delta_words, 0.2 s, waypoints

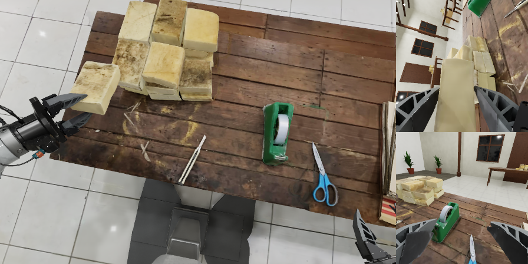R 389 509 -64, -21 26 94, 97 -3 23, 79. L -290 546 197, 72 32 61, -6 91 -42, 47. Camera 763, 0 98 22, 100 0 0

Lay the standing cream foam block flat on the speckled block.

L right 25 up 2 away 31 tipaway 13 cw 4 tipright 3 close 42
